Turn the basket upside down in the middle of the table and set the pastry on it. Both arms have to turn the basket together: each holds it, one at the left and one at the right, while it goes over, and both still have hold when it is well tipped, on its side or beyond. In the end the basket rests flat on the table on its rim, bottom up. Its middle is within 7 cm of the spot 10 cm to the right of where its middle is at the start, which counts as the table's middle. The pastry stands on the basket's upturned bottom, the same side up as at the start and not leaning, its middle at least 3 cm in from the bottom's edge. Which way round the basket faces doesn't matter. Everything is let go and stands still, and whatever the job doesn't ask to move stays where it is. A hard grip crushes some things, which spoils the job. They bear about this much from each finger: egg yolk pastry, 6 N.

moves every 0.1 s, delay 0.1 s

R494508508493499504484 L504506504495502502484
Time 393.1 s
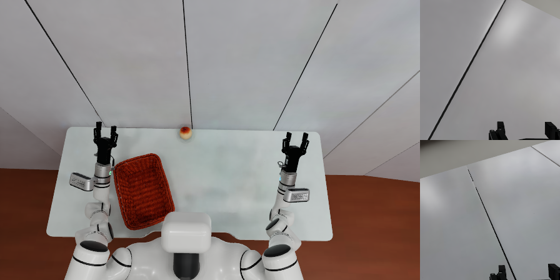C568 R589754361511436576595530512062e569761276 L419755367513440579588471463062e423763274

R487517516487497508484 L507511507491504504484
R483514519483496510489e538457543 L507517507488505506489
R484510519483496510500e529460536 L507517507488505506500
R482511518484496511500 L507516506489504506500
R481513515485496510500 L507515505489504506500
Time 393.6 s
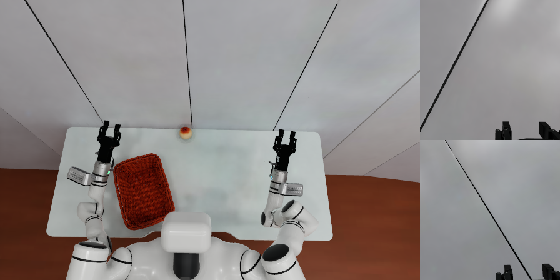C568 R582764368515459590588546507047e580748289 L423760371525455586587472460046e422766263

R480516513485496510500 L507515505488505506500
R479517511485496510500 L505514505488505506500e482496483
R477518508484497509500 L505515504489505507500e479494485
R476517505484497509500 L502513503489504506500
R474516502484496510500 L503513503489504506500
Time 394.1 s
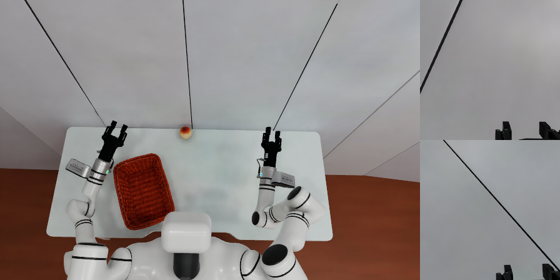C568 R571774373514489598578562496046e582737297 L428767374537475590586472457046e415765255

R474517500484496510500 L505513502489505507500
R473516497485497510500 L504514501489505507500
R472517495485497509500 L504513501489505507500
R470517492484496509500 L504514500489505507500
R470516489484496510500 L503513500490505507500
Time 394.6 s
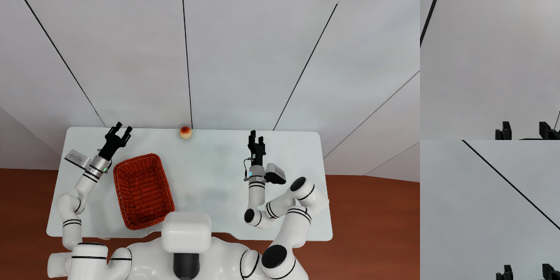C568 R556784371507519598566573481046e583729302 L431773375547497588584471455046e406760252

R481508494491498506500 L500508500494503505500
R482508492491498505500 L501507500494503505500
R475512486488497507500 L504509499491504505500
R478509489491498506500e502495501 L502507500494504504500
R480509488491498506500 L501506500495503505500
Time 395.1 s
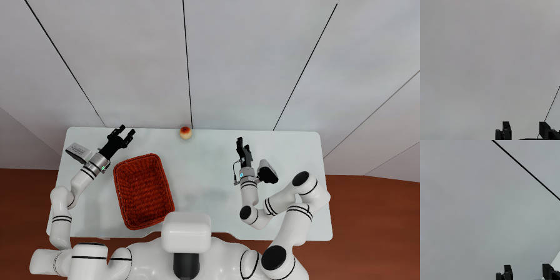C568 R544790366498539592558576469046e583723304 L433779374552514584583471453046e397754253

R476513482488498507500 L503510498492504504500
R478510484489498506500 L502507498494504505500
R478508485490497506500 L500507499494504505500
R476509481489497507500 L503509498492504504500
R476508482490498507500 L502508499494504505500
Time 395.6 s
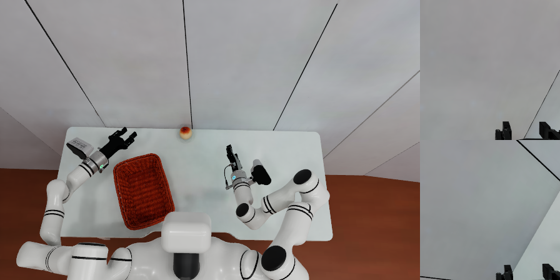C568 R533795358490555583550575457046e582721305 L434783373556527578582470451046e390747256

R476508481490498506500 L501508498494504505500
R474510478489497507500 L501510498493504504500
R473509477489497507500 L501509498494504505500
R475508476489498506500 L501509497493504504500
R473508475489498507500 L501509496493504504500
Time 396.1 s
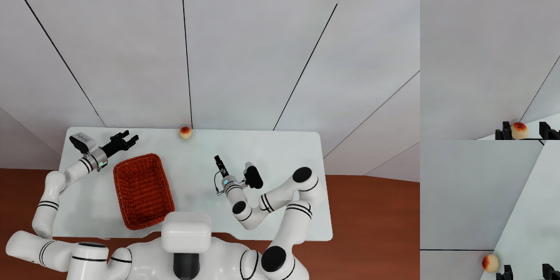C568 R520800347480568571543571445046e581720306 L435788372559540570581469450046e385740262

R472509473489497507500 L500510497493504505500
R473508473490497507500 L501510497493504505500
R473507473490497507500 L500510497494504504500
R473508472489497507500 L501510496494504504500
R483505482493499504500 L501507497496502503500
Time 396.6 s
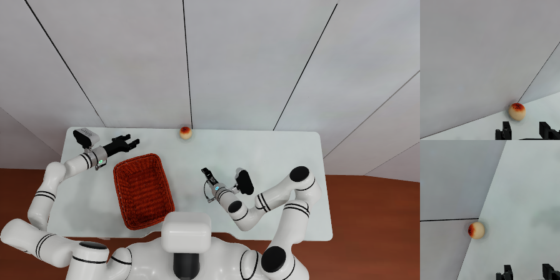C568 R507804334468576556538565434046e578720307 L435794369560553560580468449046e383734268

R484504482493499504500 L500505498496503503500
R479505477491498505500 L500509496494503503500
R474507472490497507500 L500510496493503504500
R484504483494499504500 L500506498496503503500
R485505482494499504500 L499506498497503503500
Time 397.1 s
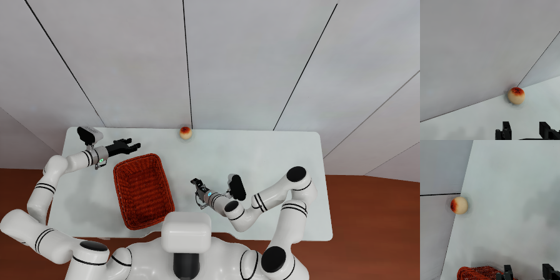C568 R498806324460580545535559427046e577722307 L436798367559561553579467449046e383730273

R479506477492498505500 L500510496495503503500
R474507470489498507500 L501512495493504503500
R484504482493499504500 L500507498496502502500
R485504482493499504500 L501507498496502502500
R480505477492498505500 L501512495494503503500
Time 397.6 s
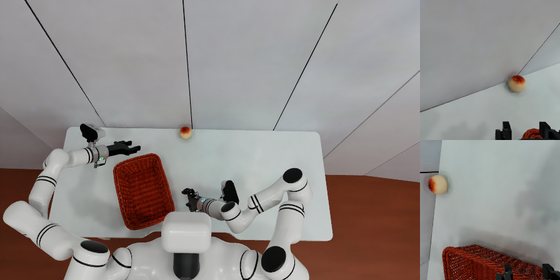C568 R488809314452581533532551420046e574726307 L435803366559568544578467448046e385728279

R477506471491498506500 L501511495494504503500
R485505481493499504500 L502507497496503502500
R488504484494499503500 L502507497497502502500
R489504486495499503500 L502507497497502501500
R488503485495499504500 L501507497497502501500
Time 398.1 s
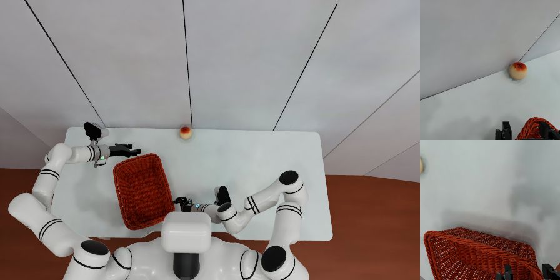C568 R481811305446581523531544416046e573729306 L435807364557573537578466447046e387727283

R491503488496499503500 L501506498497502501500
R493502490497499502500 L502505497498502501500
R494502492 L501504498498501501500
R495502493498500501500 L501503498
R496502494497500501500 L501503499
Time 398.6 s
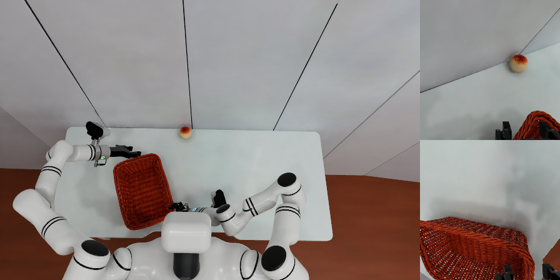C568 R476812299442579517530540414046e572732305 L435810363557576532577465447046e389728286

R496502495 L501503498499501501500
R496502495498499501500 L501504498
R496501495 L501502499498501501500
R498501498 L500502499
hold
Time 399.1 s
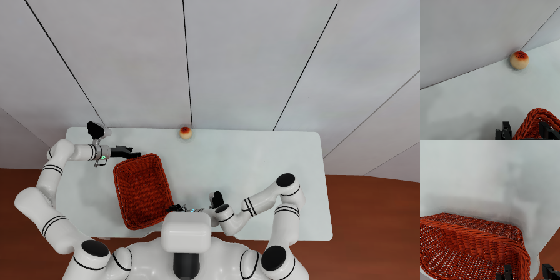C568 R474813296440579514530538412046e571733305 L434811362556577530577465447046e390727287

hold
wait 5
R491508497499500500500
R483514495498499500500
R484510493
R488509496
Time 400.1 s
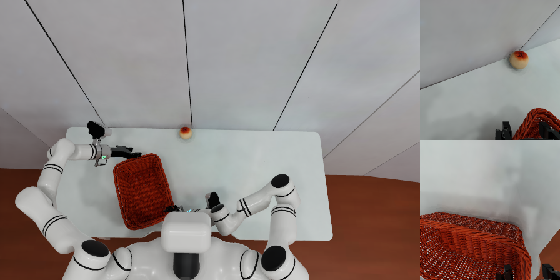C568 R471816296441579513530537412046e568735305 L435811362556577530577465447046e390727288

R490511499
R490510499
R492507499
R494506499
R495505500
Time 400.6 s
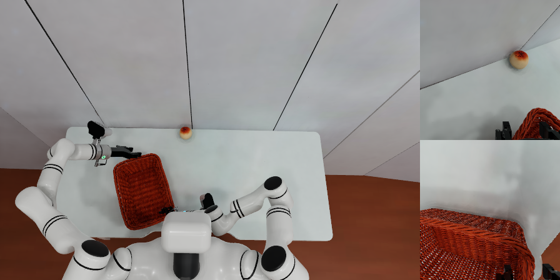C568 R466821296440579512531536412046e563738304 L435811362556577530577465447046e390727288

R495505499
R496505500
R496505500
R496505500
R497503499500499501460
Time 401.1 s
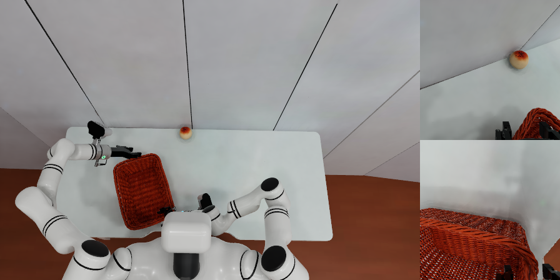C568 R464823296440579512531536412046e561739303 L435811362556577530577465447046e390727288

R499501499500499501460
R500500500500500500466
R501500502500501500486
R501500502500501500487
R501500501500500500487
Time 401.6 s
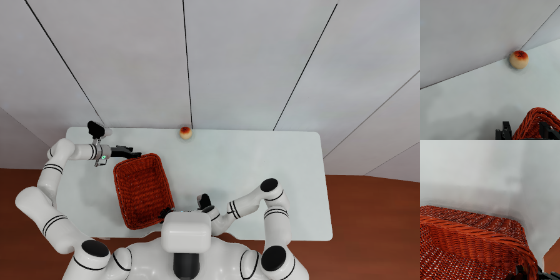C568 R463824296440579511531536412014e560740303 L435811362556577530577465447046e390727288

hold
hold
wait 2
R510500507500495500490
R519499513500490500490
R526499522500488499490
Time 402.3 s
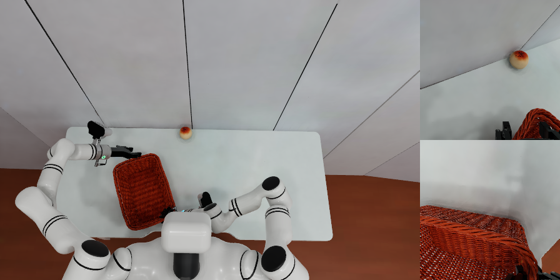C568 R464824296439579509534536413014e562738304 L435811362556577530577465447046e390727288

R528498526501487499490
R528498529501486500490
R527498530501486500490
R526498531502486500490
R524498529502485500490
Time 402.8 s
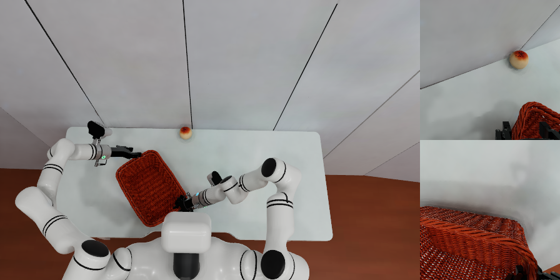C568 R479824307439579492556535425014e559714313 L435811362556577530577465447046e390727288

R513498516501490500490
R508499511501491500490
R510500508499490501490
R512501512500491500490
R507500505500493500490
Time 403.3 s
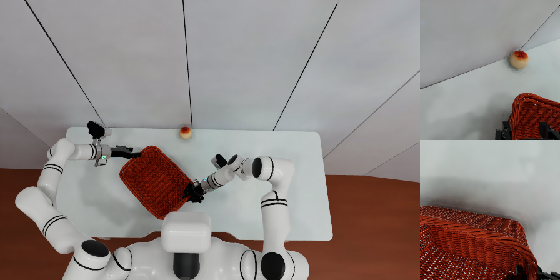C568 R487824317441579483567536435014e552710314 L435811362556577530577465447046e390727288

R506501503500494500490
R506501503499495500490
R506501503499495500490
R505502502499496500490
R505502501499496500490
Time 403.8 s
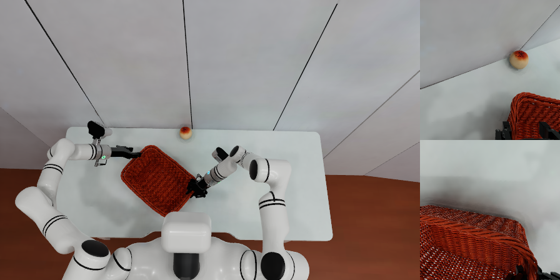C568 R491823321443579478573536442014e550712313 L435811362556577530577465447046e390727288

R505502501499496500490
R505502501500496500490
R504502500
R503502498
R501501497
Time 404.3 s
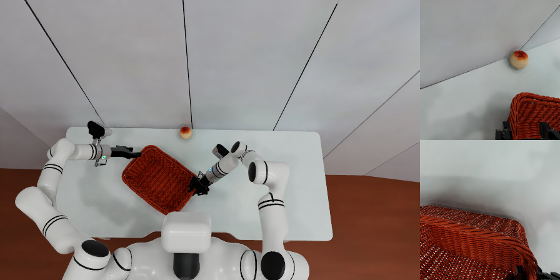C568 R493824323444579476575537446014e550716313 L435811362556577530577465447046e390727288

R501501497
R501501497
R501501497
R501501497
R501501498
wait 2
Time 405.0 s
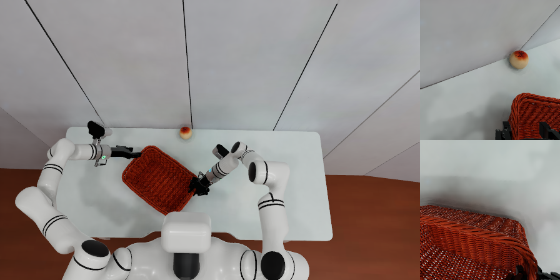C568 R493824323444579475576537446014e550716313 L435811362556577530577465447046e391728288

L505509501501501499500
L509519502
L513521503500501499500
L513517505501501499500
L509510503
L508508503
